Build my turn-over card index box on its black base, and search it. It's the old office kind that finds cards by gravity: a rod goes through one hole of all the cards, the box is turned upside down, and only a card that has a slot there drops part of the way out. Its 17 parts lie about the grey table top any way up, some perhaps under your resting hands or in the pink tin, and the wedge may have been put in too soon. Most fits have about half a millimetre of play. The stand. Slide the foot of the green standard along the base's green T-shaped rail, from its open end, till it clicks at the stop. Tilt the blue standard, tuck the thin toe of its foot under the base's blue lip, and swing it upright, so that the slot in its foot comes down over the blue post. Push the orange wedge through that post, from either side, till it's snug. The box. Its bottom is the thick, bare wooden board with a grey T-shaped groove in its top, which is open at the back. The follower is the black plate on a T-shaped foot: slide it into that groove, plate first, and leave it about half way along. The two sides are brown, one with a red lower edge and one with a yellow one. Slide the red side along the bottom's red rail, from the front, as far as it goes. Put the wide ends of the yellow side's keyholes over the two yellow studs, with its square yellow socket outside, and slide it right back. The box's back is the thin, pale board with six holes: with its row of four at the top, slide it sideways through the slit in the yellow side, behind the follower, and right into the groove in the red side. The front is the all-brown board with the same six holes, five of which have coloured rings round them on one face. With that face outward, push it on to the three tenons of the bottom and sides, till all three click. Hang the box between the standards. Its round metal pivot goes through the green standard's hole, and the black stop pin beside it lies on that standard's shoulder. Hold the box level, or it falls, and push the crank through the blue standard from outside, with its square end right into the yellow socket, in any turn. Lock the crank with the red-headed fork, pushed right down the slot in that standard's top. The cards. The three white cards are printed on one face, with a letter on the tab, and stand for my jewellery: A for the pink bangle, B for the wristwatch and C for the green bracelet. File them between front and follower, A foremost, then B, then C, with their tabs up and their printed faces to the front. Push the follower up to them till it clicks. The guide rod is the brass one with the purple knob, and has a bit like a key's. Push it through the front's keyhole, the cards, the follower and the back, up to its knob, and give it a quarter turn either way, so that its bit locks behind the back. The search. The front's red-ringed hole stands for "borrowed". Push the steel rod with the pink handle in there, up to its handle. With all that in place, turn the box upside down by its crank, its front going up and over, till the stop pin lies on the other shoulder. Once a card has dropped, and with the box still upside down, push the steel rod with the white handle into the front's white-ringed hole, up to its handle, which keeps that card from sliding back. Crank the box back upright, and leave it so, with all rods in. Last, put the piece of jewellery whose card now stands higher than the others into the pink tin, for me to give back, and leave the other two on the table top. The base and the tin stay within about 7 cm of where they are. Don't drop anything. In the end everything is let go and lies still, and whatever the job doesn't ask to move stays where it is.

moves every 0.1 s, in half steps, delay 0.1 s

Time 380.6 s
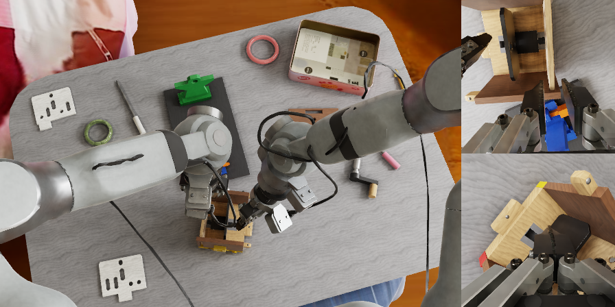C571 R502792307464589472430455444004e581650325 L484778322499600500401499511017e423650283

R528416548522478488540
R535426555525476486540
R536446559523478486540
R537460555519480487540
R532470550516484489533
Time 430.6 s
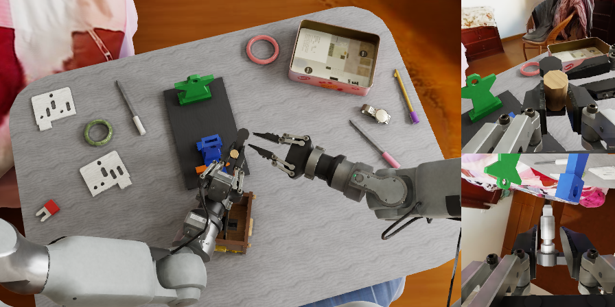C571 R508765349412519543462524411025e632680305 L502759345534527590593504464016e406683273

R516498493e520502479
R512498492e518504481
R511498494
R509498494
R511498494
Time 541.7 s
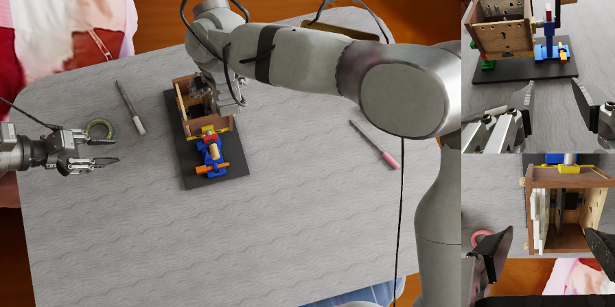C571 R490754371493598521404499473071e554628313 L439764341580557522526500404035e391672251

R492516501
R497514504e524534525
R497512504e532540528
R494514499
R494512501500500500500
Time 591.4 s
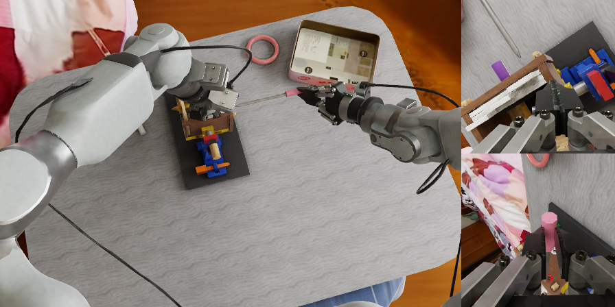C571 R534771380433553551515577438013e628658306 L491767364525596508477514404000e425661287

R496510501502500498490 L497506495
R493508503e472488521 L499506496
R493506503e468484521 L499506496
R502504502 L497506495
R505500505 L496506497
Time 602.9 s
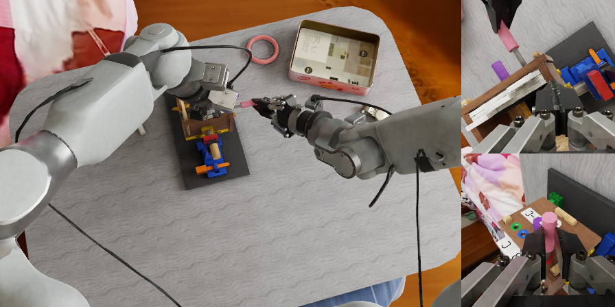C571 R509773373435554553514578439013e605655320 L491767364525596508477514404000e425661287

R494500497 L499506496
R490500498 L499506496
R487500496 L499506496
R485500495 L499506496
R485500495 L499506496
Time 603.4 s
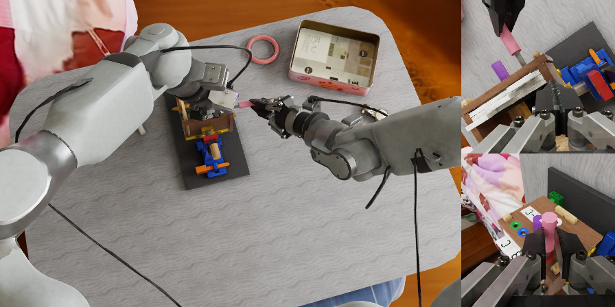C571 R508772373435554553514578439013e605655320 L491767364525596508477514404000e425661287

R490500498 L499506496
R494500499 L499506496
L499506496
L499506496
L499506496
L499506496
L499506496
L499506496
L499506496
L499506496
L499506496
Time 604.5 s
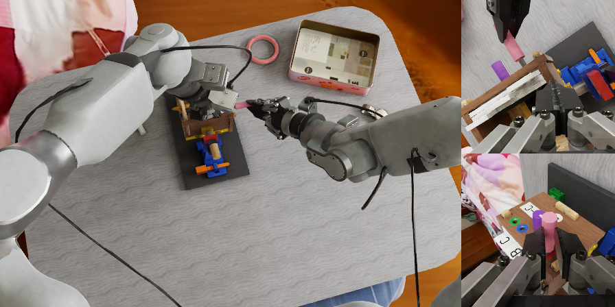C571 R506772373435554553514578438013e603656321 L491767364525596508477514404000e425661287

L499506496
L499506496
R496500499 L499506496
R491498496 L499506496
R491498496 L499506496
R491500496 L499506496
R489500496 L499506496
R492500499 L499506496
R494500499 L499506496
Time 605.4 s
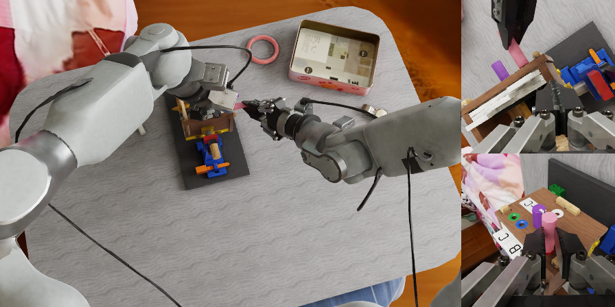C571 R504772372435554554514578439013e602656322 L491767364525596508477514404000e425661287

R494500499 L499506496
R494498499 L499506496
R496498497 L499506496
R496498497 L499506496
R496498499 L499506496
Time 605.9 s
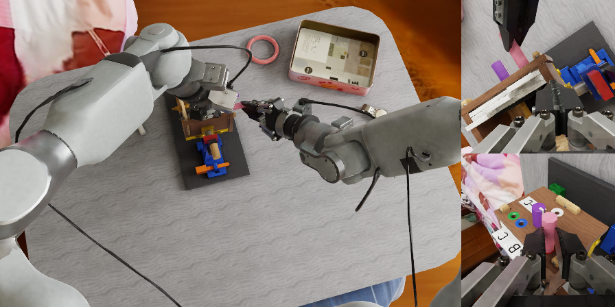C571 R503772372436554554514578438013e601656322 L491767364525596508477514404000e425661287

R496498499 L499506496
R496498497 L499506496
R496498497 L499506496
R496498499 L499506496
R496498499 L499506496
R496498497 L499506496
R496498497 L499506496
R496498499 L499506496
R496498499 L499506496
R498500500500498500514 L499506496
R500500500500500500512 L499506496
R502500500500500500510 L499506496
L499506496
R519484483 L499506496
R540468467 L499506496
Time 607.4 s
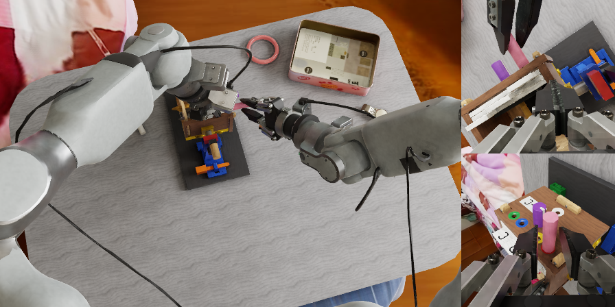C571 R503772372435554554514578439024e601656322 L491767364525596508477514404000e425661287

R531476475 L499506496
R510492490 L499506496
L499506496
L499506496
L499506496
L499506496
L499506496
L499506496
L499506496
L499506496
L499506496
L499506496
L499506496
R498498498496504501511 L498498498
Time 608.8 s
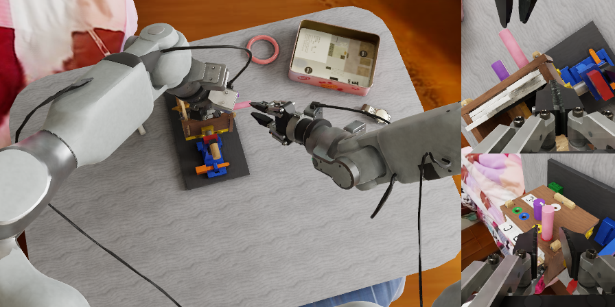C571 R508768368435554554514578438024e607652318 L491767364525596508477514404000e425661287

R497496495493508503511 L498492498
R493494495493508505508 L498488498
R495494493493506505500 L498484500
R497496493493506505500 L499482504
R497496495493506503500 L501478506
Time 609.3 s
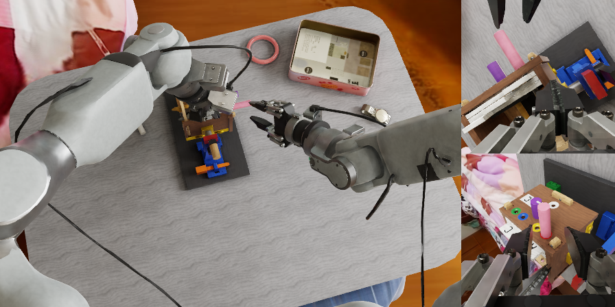C571 R508768367437556554508574433034e608653318 L490766362525597506476512404000e425660287

R495496495493506503500 L501478506
R496496499 L501482506e494504497
L503488507e496506499
L507492505
L503494505
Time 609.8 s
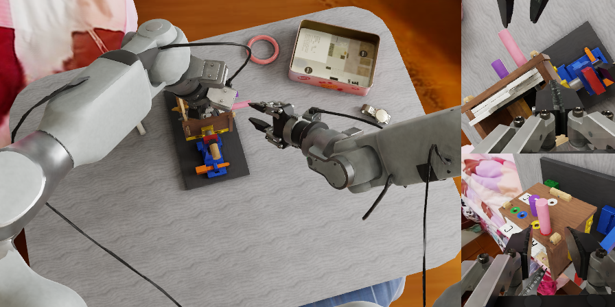C571 R507767366438557554505572431034e609653317 L490764363524597507477513404000e424660287

L503492505
L503492505
L503492505
L503492505
L503492505
L501494504
L501496504
L501496504
L499496504
L500496502
L500496502
L502496502
L502498502
L500498502
L500498502
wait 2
R497496491491510505500 L492468501502502502529
R495492485482518509500 L482440501503504505529
R489490482486512508500 L483446503503502505523
R491490484486512508500 L469458503508510514506
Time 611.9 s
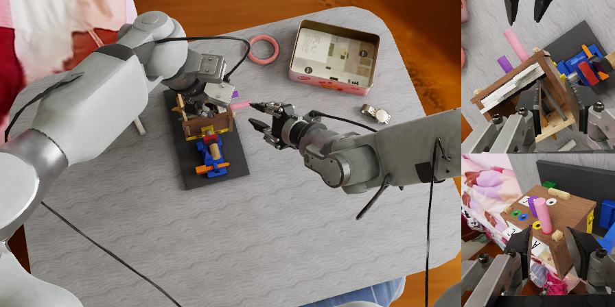C571 R507766365440558555498567426034e610653317 L488758363523597507475513404023e424657285

R491490482480518511500 L449462499512518522500
R491490484486514508500 L461468501509512516500
R489490484486512508500 L453484500509512516500
R491492480480518511500 L435496501512518522500
R490490486486514508500 L449496501509512518500
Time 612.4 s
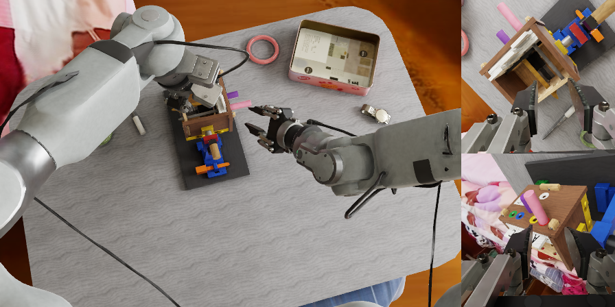C571 R506765362444562555482555419034e612654316 L479750364511598514463517409029e423648282

R490490486486512508500 L454510498509512518500
R491492482482518509500 L441524502512518522500
R490490486486514508500 L452522496507514516500
R489490484486512508500 L460530497507512516500
R493492482482518509500 L451540501512516522500
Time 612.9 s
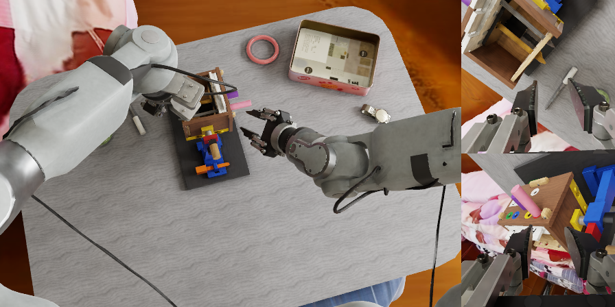C571 R504762358447566553465540415034e614655316 L463754365495597524447518417029e420644278

R492492486486514508500 L463538493507512518500
R491492484486514508500 L469542492507514518500
R493492482482518511500 L461552501512518522500
R491490484486512508500 L473550491507512518500
R492490488486514508500 L477556490505512517500
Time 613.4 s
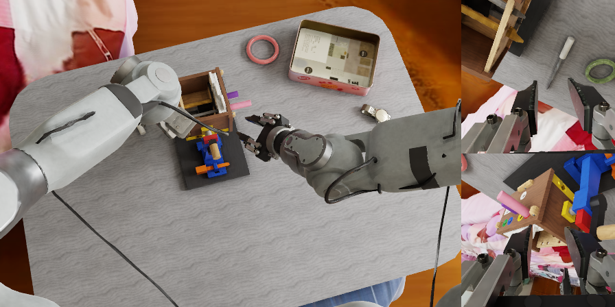C571 R503761355450570551449523417034e615656315 L453764366482592535434515427029e421645279

R491492484482518509500 L476560500510518522500
R492492486486512508500 L480556488507514518500
R492492486486514508500 L484558487507512516500
R493492482482520511500 L482564499511516520500
R490492486486512508500 L490560488505514517500
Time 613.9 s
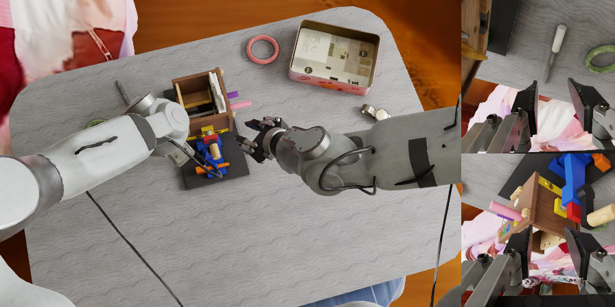C571 R502759351452574547436507424034e615657315 L448776367472583548423510437029e424650283

R492494486486514508500 L490560488505514517500
R493494484482520509500 L488564500510516522500e516558527
R492494488486514508500 L490562490505512517500e503560519
R490492486486514508500 L490558498503506509500
R493494482480520511500 L484550520505506507500
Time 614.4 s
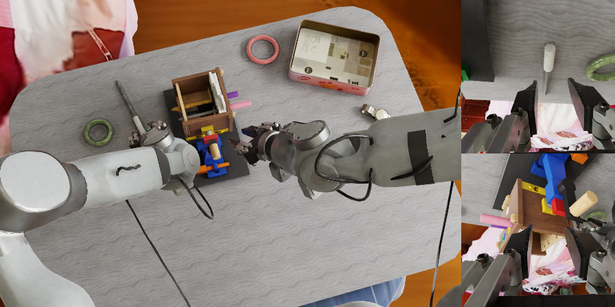C571 R500757347453577543425491434034e615658315 L445790366466575557415501447029e427660289

R494494491486512508500 L488536512503504507500
R494496491487514506500 L492514501e483530495
R493496482480522511500 Le474524487
R487494479478524512500 L500506498
R491496480478524512500 L502504500
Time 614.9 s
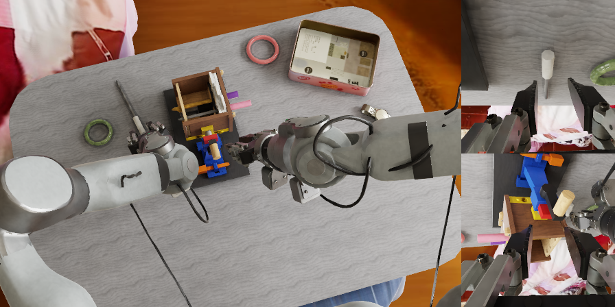C571 R498756343453580537417474451034e616660316 L443795368465573559414499449029e426668289

R489496482478522512500
R491498480476524510500 Le479518490
R489506492487516506500 Le476522488
R490510500495506503500 L501504496
R492514501 L502502498
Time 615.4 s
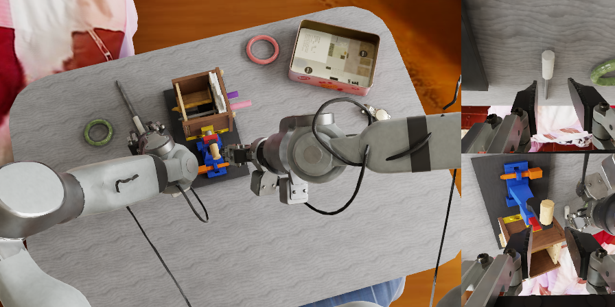C571 R495756339452582532413460472034e616662316 L443795369465573559414499449029e423671288

R491512503498502502500
R492512501498502502500 Le485514491
R494512501498504502500 Le484518489
R492510501 L503504496
R494506499 L504502499
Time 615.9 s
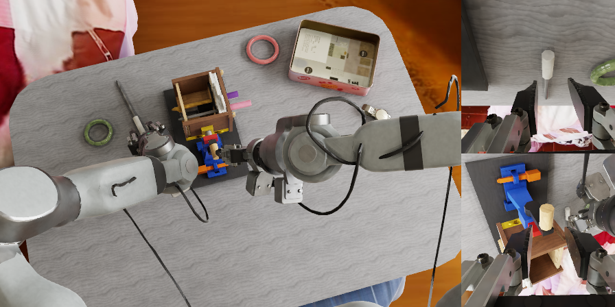C571 R494759340452582531413458476034e614664317 L443795369465573559414499449029e421673286

hold
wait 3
R493514503498500500500 L496514511498502498500
R489526506 L493526519
R491524506 L487522518
R493520505 L491518517
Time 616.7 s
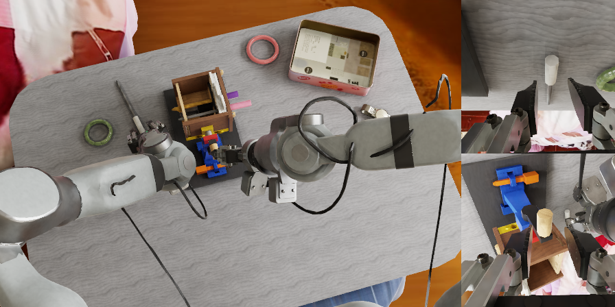C571 R491762340452582530413458476034e611666319 L442798371466574559413500450029e421675287

R493516505 L491516517
R495516505 L492514513500502500500
R497514506 L494512511
R497512504 L494508509
R495512503 L495508507
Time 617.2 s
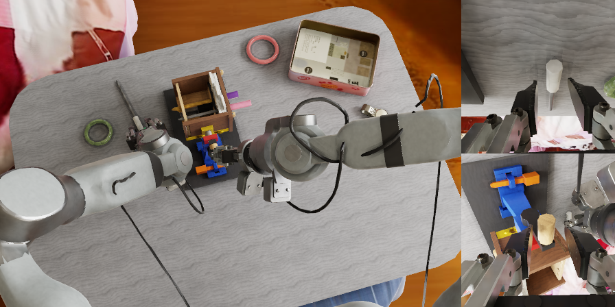C571 R490766342452582530413458476034e609667321 L441802374467574559413500451029e422678287

R495512503 L495508507
R497512506 L494510509
R497508504 L495506507
R500504502 L497502504
hold
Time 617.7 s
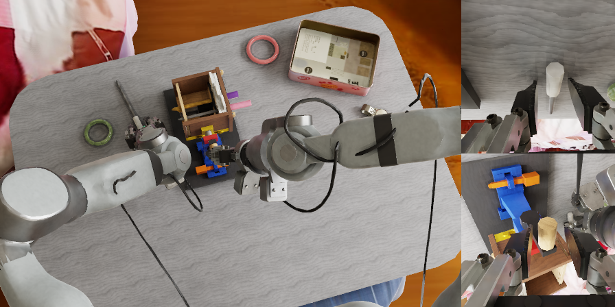C571 R488768342452582530413458476034e607668322 L440804375467574559413500451029e423680288

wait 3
R500502500500500500493 L500500500500500500493
R500500500500500500493 L500500500500500500493
R500500500500500500486 L500500500500500500486
R500500500500500500486 L500500500500500500486
R500500500500500500486 L500500500500500500488
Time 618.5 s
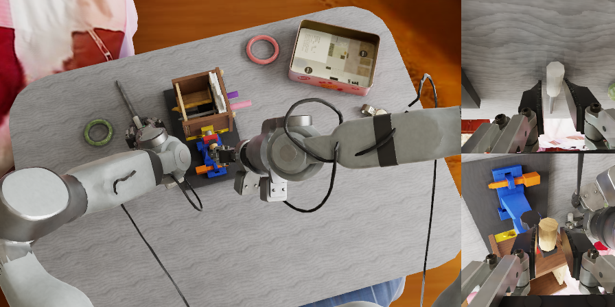C571 R488768342452582530413458476023e607668322 L440804375467574559413500451017e423680288

R500500500500500500488 L500500500500500500491
R500500500500500500490 L500500500500500500492
R500500500500500500494 L500500500500500500495
R500500500500500500494
R500500500500500500494
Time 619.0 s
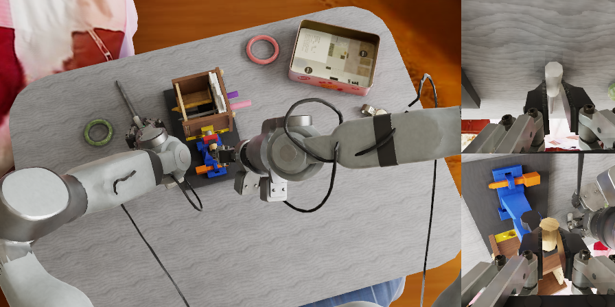C571 R488768342452582530413458476017e607668322 L440804375467574559413500451013e423679287

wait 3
R500500500500500500504 L500478500500500500504
L500456500
L498440500506510499500
L498438498511520496500
L494460487511528496500
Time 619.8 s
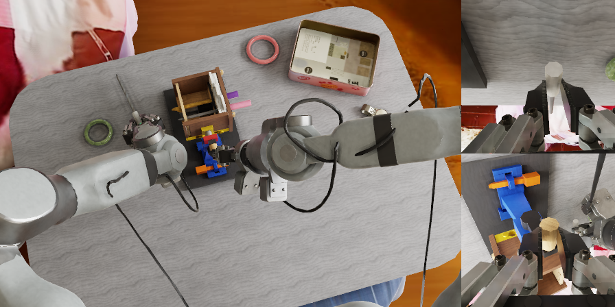C571 R488768342452582530413458476017e607668322 L440796375471572563410502456013e419674285

L497476485511532496500
L496486479509532494500
L493484481511534494500
R486500498 L491482482513534496500
R472502495 L489484482511532496500
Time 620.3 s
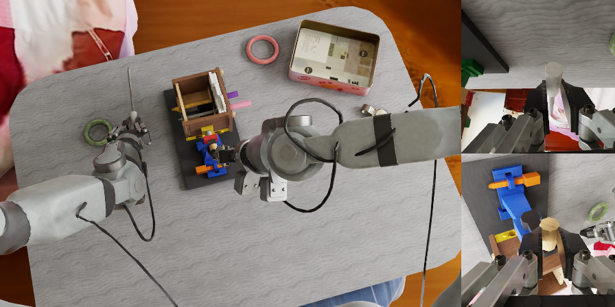C571 R488768342452582530413458476017e607668322 L441790373494566575402509483013e408668275

R467508494 L491484484511532494500
R468512494 L488482488513532494500
R472516495 L486484487513530496500
R474520495 L486484489513530496500
R478524498 L486484489513532496500
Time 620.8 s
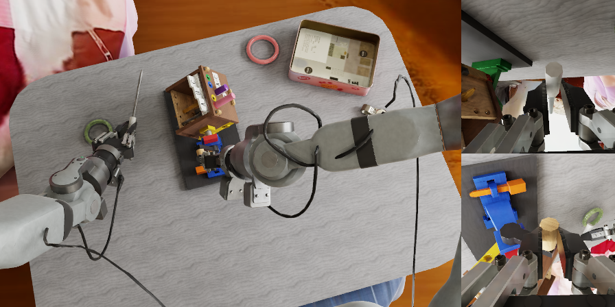C571 R481771340452583530412458476017e599671325 L441786368525556579403515519013e399667264

R480526498 L482486489513530496500
R486528500 L484490487513530496500
R488530500 L484490487513532496500
R493532503 L482492487513532496500
R497532504 L482492487513530496500e489542484
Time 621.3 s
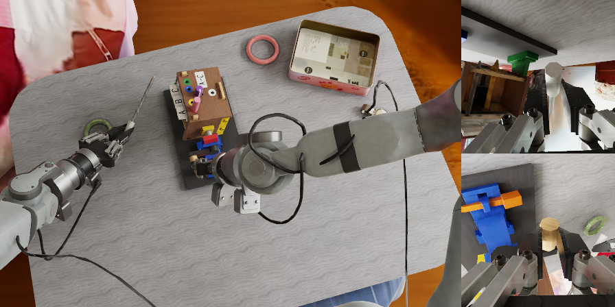C571 R477779339452583530412458476017e594675327 L440782363552546572415516551013e396671260

R503532505 L484492487513530496500e490548486
R507532505 L484490489515530495500
R513530508e496500501 L484494489515532495500
R517526509e500496500 L484500489513532496500
R521522510 L486502500508516499500
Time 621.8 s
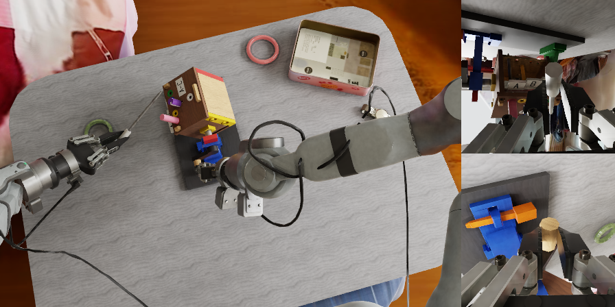C571 R480787340452583530412458476017e593678327 L439780357575534556437513576013e395682259

R523518510 L488500508
R515512507 L497498504
R513508506 L499496504
R515506507 L502496502
R513506506e500486500 L502496502e494506489
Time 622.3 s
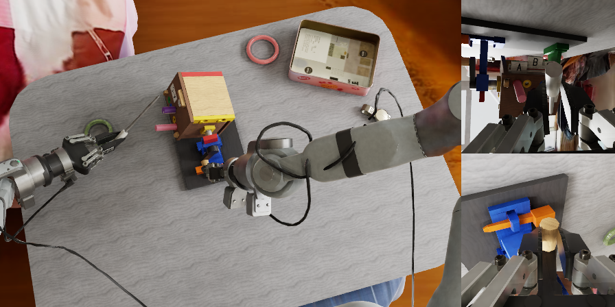C571 R483791341452582530413458476017e595678326 L437781358577533554440511579013e397686260

R511504506e498484502 Le494508489
R513504506 L499496504
R515502507
R515502507
R511500506
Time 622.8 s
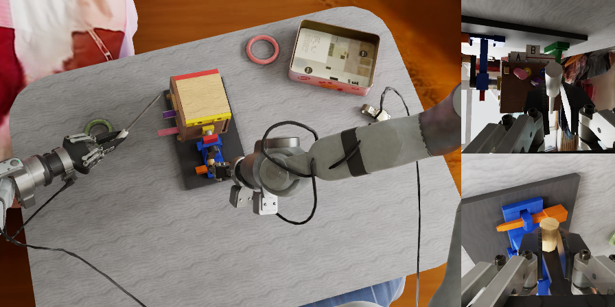C571 R486792342452582530413458476017e596676326 L438781358577533554440511579013e396687259

R511500506
R513500506
R511500506
R507500505
R505500505
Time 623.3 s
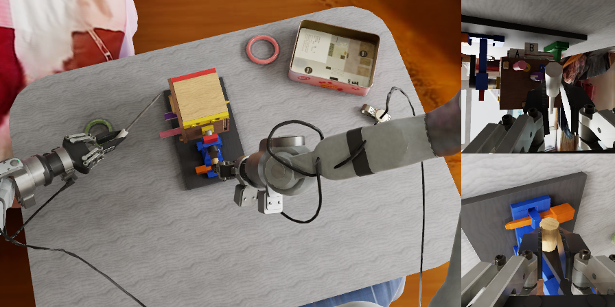C571 R488792342452582530413458476017e598676325 L437780358577533554440511579013e396687259

R503500505
R503500505
R503500505
R503500505
R503500505
R504500503
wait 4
L498472502496510511490
L498444502494522523490
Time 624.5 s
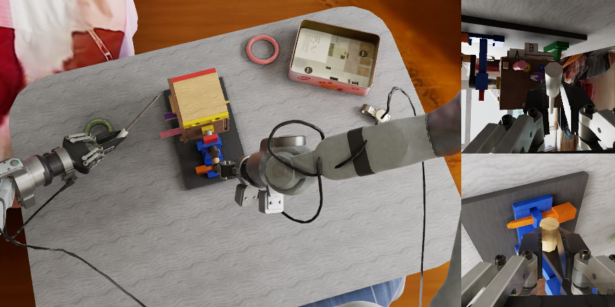C571 R489792342452582530413458476017e598676325 L438781357577535553441511580013e396685259

L493412517499526528490
L495416515497526528490
L487442518495526528490
L479460529495526528490
L479500525496522524490
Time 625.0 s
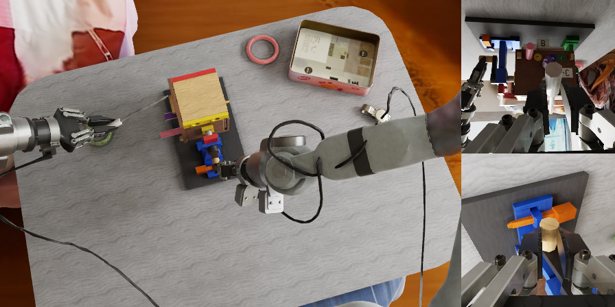C571 R489792342452582530413458476017e598676325 L436766359576556532459504591013e399670264

L485524518498516520490
L489538504497512516490
L493530503496510511490
L499522506499504506490
L503516505
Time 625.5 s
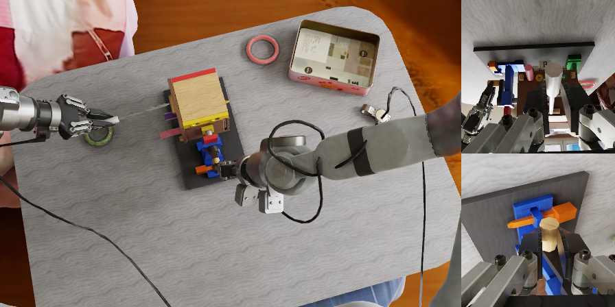C571 R489792342452582530413458476017e598676325 L434771362571567521470501595013e406671274

L504516501500502502490
L506514501
L506514501
L504514501
L504508503
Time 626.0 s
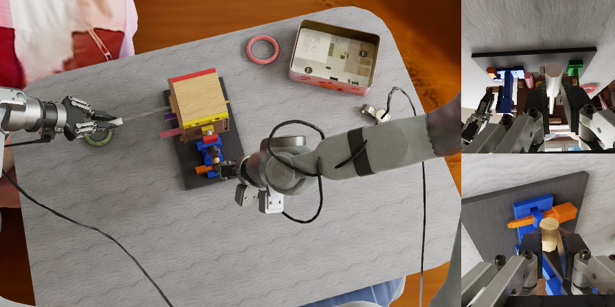C571 R489792342452582530413458476017e599676325 L435775363570568520471501596013e408673275

hold
hold
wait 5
L496500499497502506490
L494500497496502509490
L496496499499502506490
